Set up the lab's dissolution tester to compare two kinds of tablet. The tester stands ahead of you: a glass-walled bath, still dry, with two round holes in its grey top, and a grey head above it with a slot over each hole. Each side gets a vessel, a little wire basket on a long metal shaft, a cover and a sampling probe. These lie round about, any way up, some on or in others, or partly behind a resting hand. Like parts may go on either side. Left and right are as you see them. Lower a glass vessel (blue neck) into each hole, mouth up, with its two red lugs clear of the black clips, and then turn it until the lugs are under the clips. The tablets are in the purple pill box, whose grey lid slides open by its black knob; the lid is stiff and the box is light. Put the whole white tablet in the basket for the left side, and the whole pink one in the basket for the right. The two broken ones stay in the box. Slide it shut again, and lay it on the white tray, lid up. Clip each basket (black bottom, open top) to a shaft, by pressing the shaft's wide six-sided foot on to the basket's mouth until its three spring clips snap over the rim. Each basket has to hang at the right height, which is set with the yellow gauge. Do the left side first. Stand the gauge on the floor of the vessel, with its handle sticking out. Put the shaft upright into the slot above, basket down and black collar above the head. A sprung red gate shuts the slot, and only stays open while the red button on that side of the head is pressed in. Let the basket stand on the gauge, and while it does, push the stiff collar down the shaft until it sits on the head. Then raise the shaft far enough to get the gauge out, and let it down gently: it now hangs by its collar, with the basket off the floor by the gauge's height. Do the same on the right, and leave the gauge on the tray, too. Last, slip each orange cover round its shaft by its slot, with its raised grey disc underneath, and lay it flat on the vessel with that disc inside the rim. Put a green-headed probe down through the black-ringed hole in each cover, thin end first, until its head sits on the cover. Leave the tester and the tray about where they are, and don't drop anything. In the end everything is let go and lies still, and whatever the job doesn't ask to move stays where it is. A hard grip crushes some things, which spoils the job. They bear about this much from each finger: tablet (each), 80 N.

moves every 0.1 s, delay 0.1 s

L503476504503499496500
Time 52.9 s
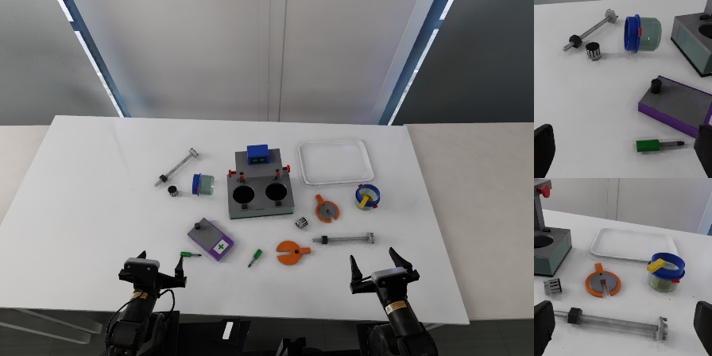C556 R571699326485527595598493518100 L432709329506542591599506490100

L506452508506499492500
L509442510507499489500
L510444511506498488500
L512453514501498484494
L513457518498497481494
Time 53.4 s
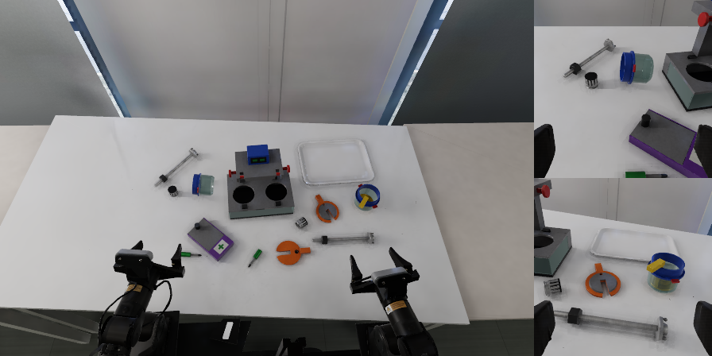C556 R571699326485527595598493518100 L434693332508536593600497492099

L512466522495496481495
L511475523493495480500
L509485524492495481500
L509490525491494481500
L507493526491494481500
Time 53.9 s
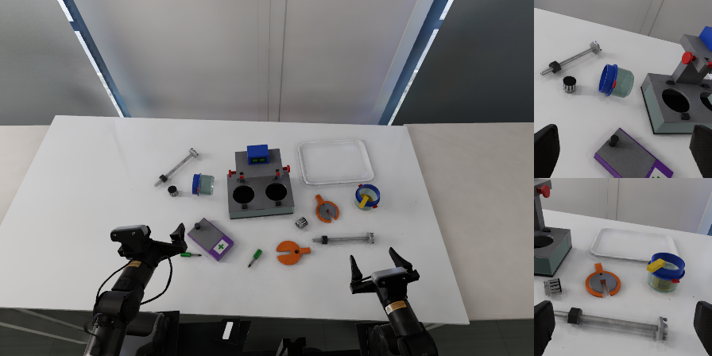C556 R571699326485527595598493518100 L439683339513543589596474498093

L506495527491493481495
L506496528491493482494
L505498528492493483500
L504500529492492483500
L503502530491491483500
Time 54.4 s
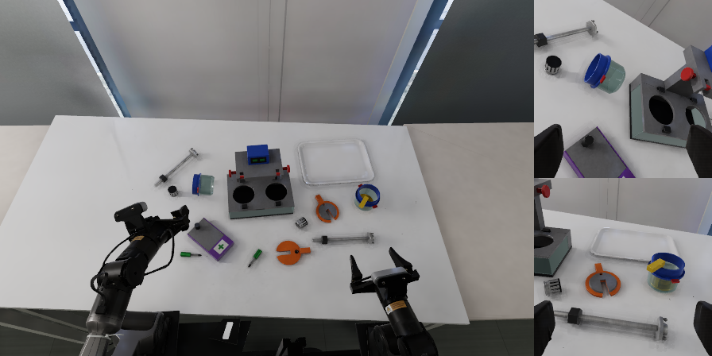C556 R571699326485527595598493518100 L441684349517553583588453512088

L502504531491491483500
L501506531491490483500
L500508532491490483500
L500510532491490483500
L499511532491489484500
